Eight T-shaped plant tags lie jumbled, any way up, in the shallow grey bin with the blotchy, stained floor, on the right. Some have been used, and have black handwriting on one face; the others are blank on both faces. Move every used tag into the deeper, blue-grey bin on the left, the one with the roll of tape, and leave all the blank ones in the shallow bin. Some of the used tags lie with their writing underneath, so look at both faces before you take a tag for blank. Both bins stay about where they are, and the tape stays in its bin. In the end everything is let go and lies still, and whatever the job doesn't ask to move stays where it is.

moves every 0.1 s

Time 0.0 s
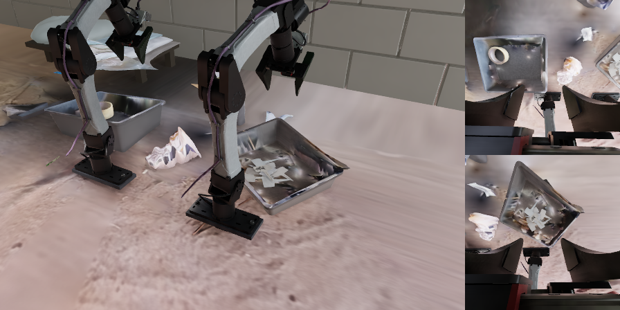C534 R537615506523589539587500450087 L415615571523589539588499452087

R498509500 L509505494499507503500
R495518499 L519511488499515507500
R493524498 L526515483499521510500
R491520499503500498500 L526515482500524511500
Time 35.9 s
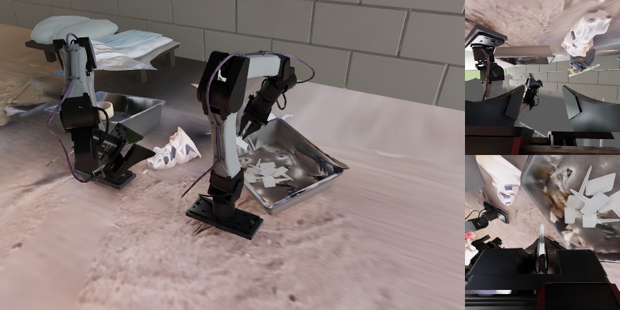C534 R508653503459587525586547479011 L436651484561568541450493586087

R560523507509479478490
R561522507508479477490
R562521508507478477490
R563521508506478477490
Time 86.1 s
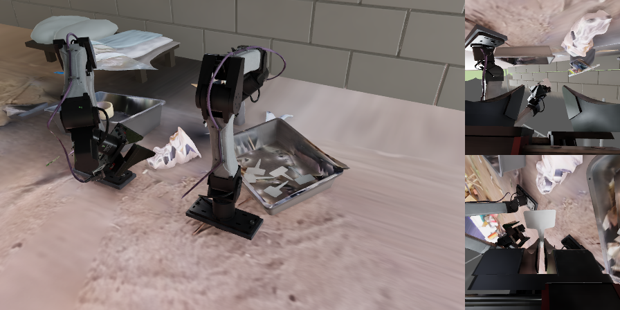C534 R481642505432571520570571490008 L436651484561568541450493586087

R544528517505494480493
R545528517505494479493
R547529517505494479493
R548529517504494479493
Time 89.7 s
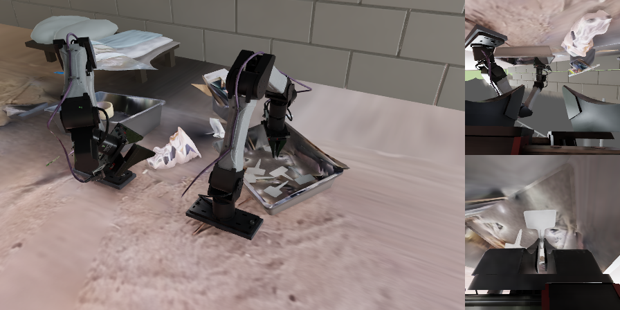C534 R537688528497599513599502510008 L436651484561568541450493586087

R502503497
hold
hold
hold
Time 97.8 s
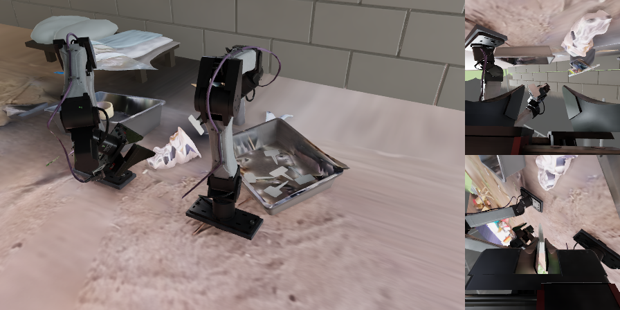C534 R475638503430569519563572470011 L436651484561568541450493586087

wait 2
R501500502
R501500502
R501500502
R501500502
R501500502
R501500502
R501500502
R512509507497504495490
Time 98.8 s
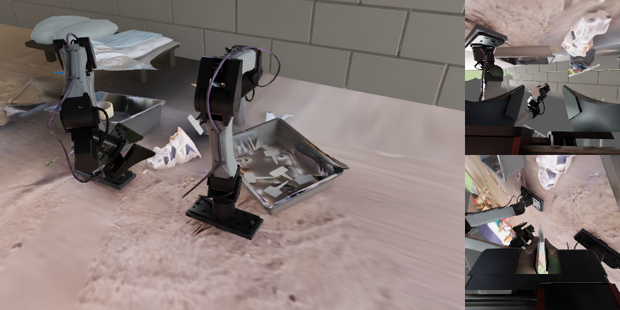C534 R475638503430569518563572470011 L436651484561568541450493586087

R523517513493508490490
R532525518489513485490
R539530522487515483490
R543533523486517481490
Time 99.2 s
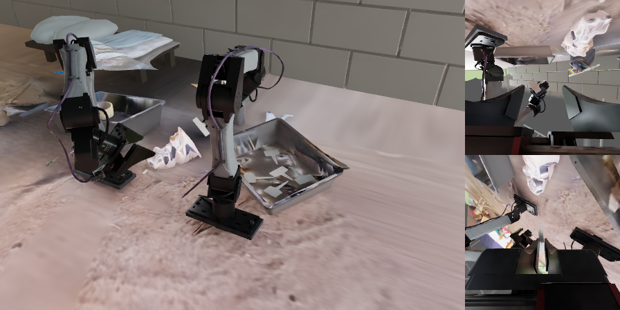C534 R481643506439577517566561457011 L436651484561568541450493586087

R544534523486518480490
R544534523487519480490
R545534522488520480490
R546533523488521480490
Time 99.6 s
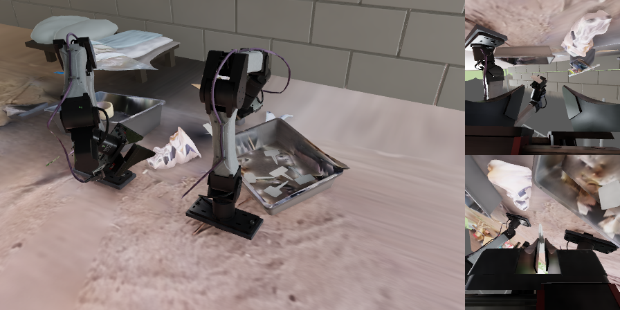C534 R490651510455588514566544440011 L436651484561568541450493586087

R547533523489521479490
R547533523490522479490
R548533522491522478490
R549532522491523478490
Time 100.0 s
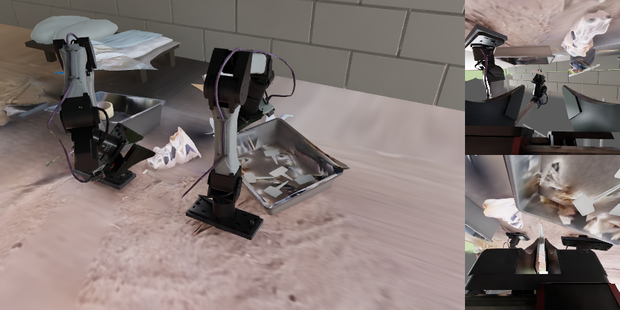C534 R500659515472595512560526424011 L436651484561568541450493586087

R549532522492523478490
R550532522493523478490
R550533521494523478490
R549535521495523478490
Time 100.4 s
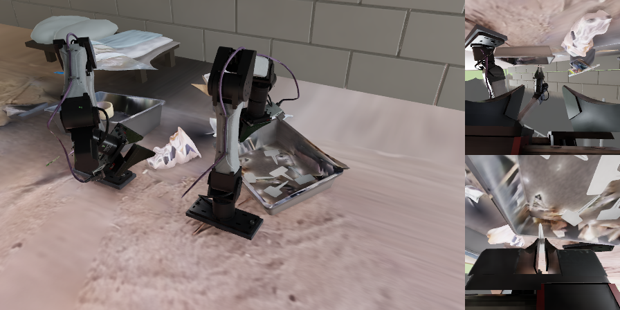C534 R509667520490599508547512413011 L436651484561568541450493586087

R547538520495522479490
R542540516497519482490
R535539512497515485490
R529537507498512487490
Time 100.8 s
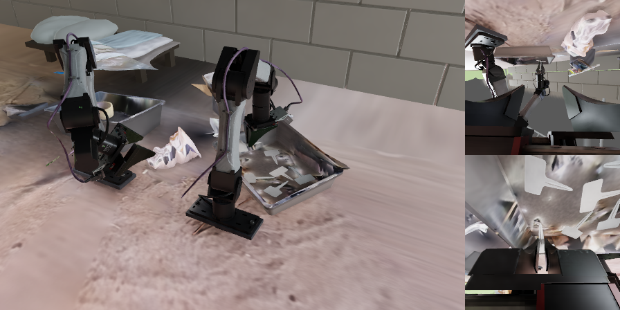C534 R517675526504600507534505406011 L436651484561568541450493586087

R523531501497508490490
R519530497496506493490
R516528496496504494490
R514529494496504495490
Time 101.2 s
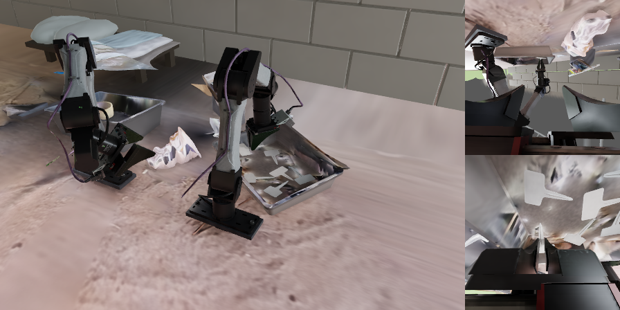C534 R519680527508599508531505405011 L436651484561568541450493586087

R513528492495504495490
R513526493495504495490
R513525494496503495490
R513526493496503495490
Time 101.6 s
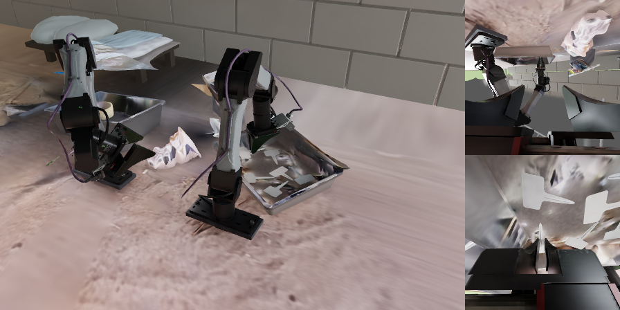C534 R520683528509599508530505405011 L436651484561568541450493586087

R512526492495503496490
R512522492495503496490
R512519491495502496490
R511517491495502496490
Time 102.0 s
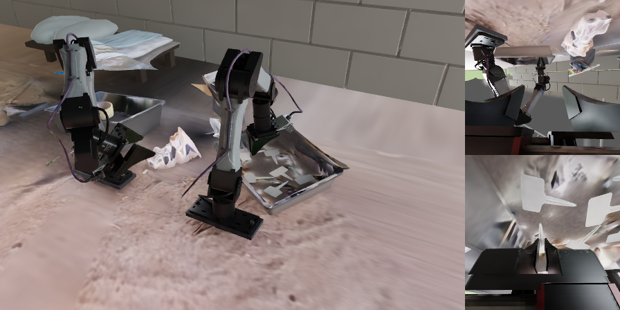C534 R520685528509599508529505405011 L436651484561568541450493586087

R511516490495502496490
R511516489495502496490
R511516489495502496490
R509514491495502497490
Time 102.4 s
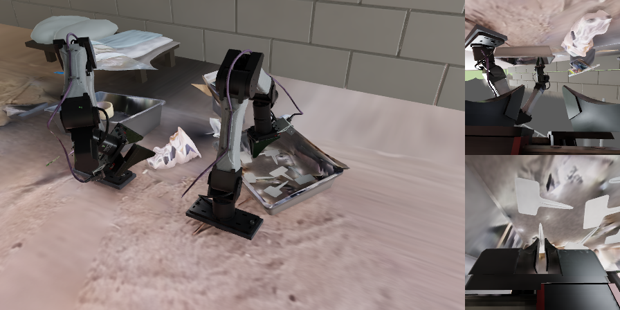C534 R521688526511599505528502404011 L436651484561568541450493586087

R507509495497501498490
R504503498
hold
hold
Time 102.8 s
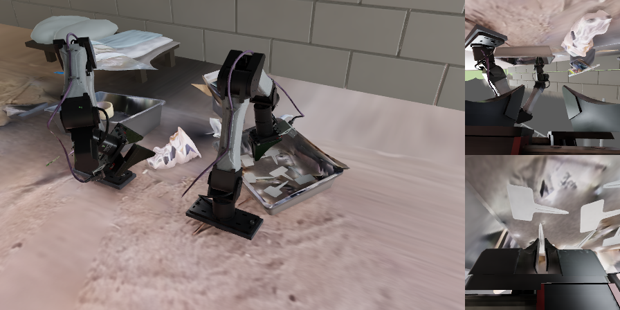C534 R523689526513599503527499404011 L436651484561568541450493586087

hold
hold
R499499500500500500518
R499499500500500500518
R499499500500500500516
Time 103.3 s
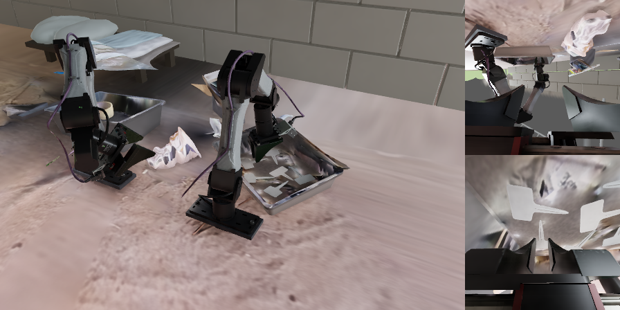C534 R523689526513599503527499404027 L436651484561568541450493586087

hold
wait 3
R500481495
R501464490500501500500
R502462476500504500500
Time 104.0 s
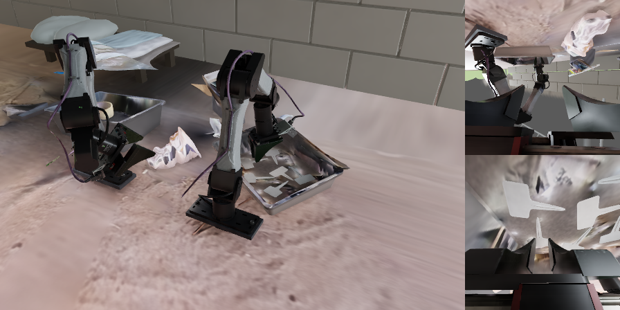C534 R522687523512599502527498404028 L436651484561568541450493586087

R505465467501506499500
R506478459500507499500
R503493450497507501500
R501499464496505501500
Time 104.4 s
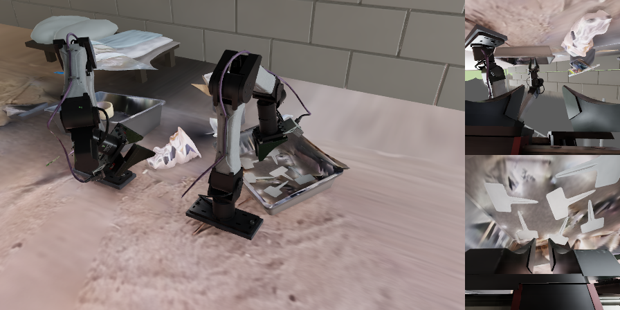C534 R524680512513599502518499402028 L436651484561568541450493586087

R501502470498503501500
R502503476499502500500
R503504475500503499500
R505500486
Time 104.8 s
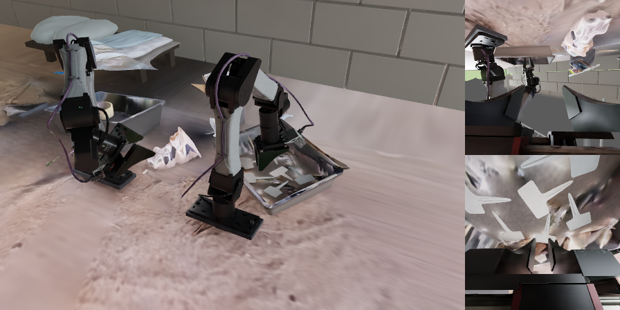C534 R524683502511599497513495401028 L436651484561568541450493586087

R505503495503500498500
R505506500503499498500
R504509500503499498500
R504508501503499498500
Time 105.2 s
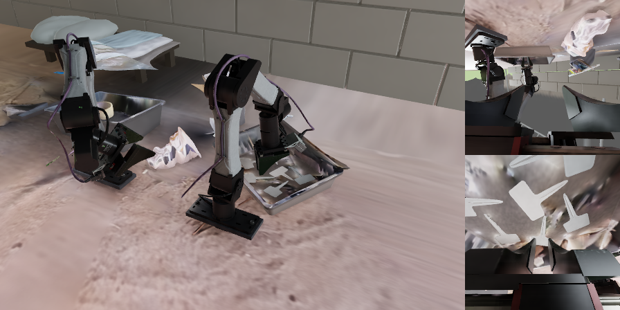C534 R524685500512599497513496401028 L436651484561568541450493586087

R505507502503499498500
R505507503503500498500
R505507502
R504508501
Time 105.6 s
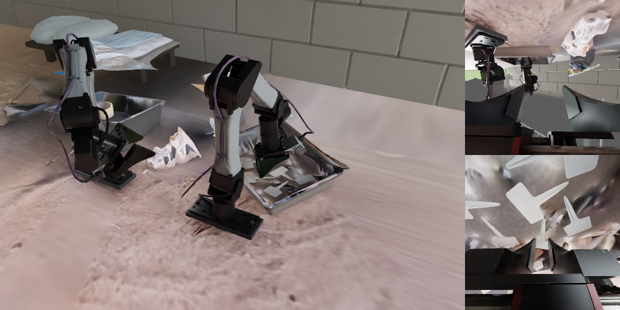C534 R524688500513599499512497401028 L436651484561568541450493586087

R504505502
R503503502
R503502503
R503502502
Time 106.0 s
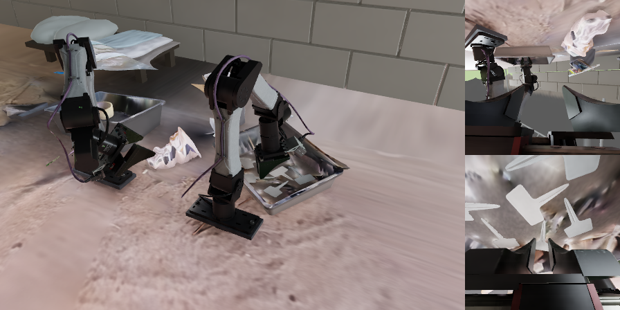C534 R525688500513599500512498401028 L436651484561568541450493586087

R502502501
R502502501
hold
hold
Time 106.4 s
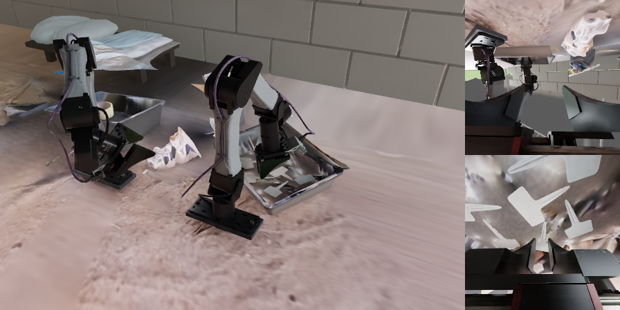C534 R525689500514599500512499401028 L436651484561568541450493586087

hold
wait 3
R499503500
R500505500
R500508500
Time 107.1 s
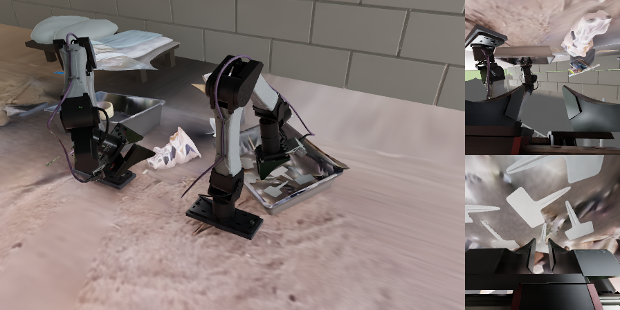C534 R525690500513599500513498401028 L436651484561568541450493586087

R500509500
R500509501
R500508501
R500508500500500500471
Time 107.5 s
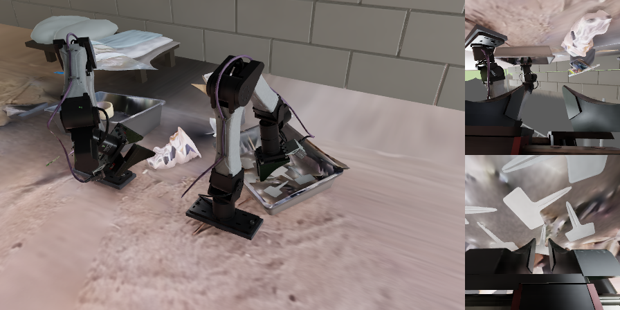C534 R525691500513599499513497401021 L436651484561568541450493586087

R500508500500500500471
R500508502501500500485
R499508503501501500490
R499508503501501500490
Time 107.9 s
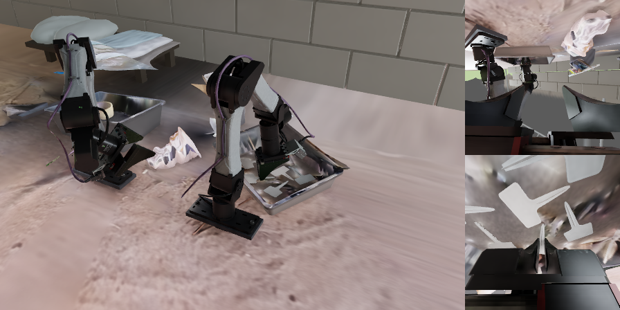C534 R525691499513599499514497401011 L436651484561568541450493586087

R499508503501501500490
R498484503
R496460503501500501490
R487439505504497505490
R477423506506494509490
R460428504508491516490
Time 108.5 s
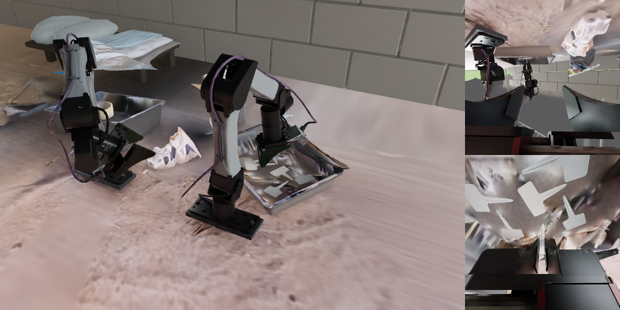C534 R525676502512599504515502401011 L436651484561568541450493586087

R445441499507487522490
R435451497506484527490
R432452499507483528490
R434449502509484527490
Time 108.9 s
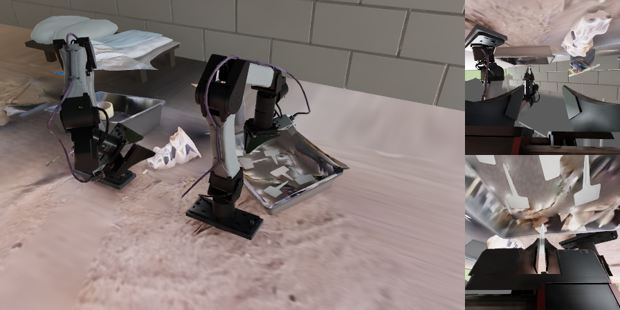C534 R511665502491599508527511404011 L436651484561568541450493586087

R434447503511484527490
R434446502511485528490
R434445502510485528490
R433444502510486529490
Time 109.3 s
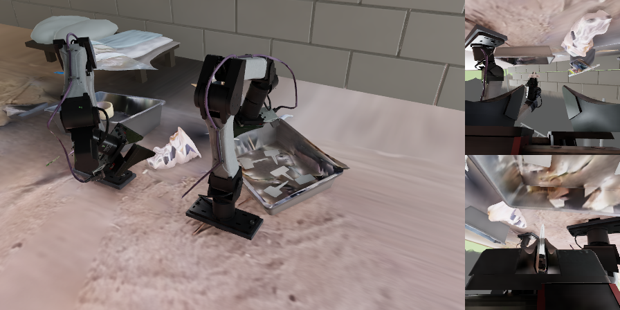C534 R495654505467594513536525410011 L436651484561568541450493586087

R433442501510486530490
R434441500509487530490
R434440499508488531490
R451452499506492524490
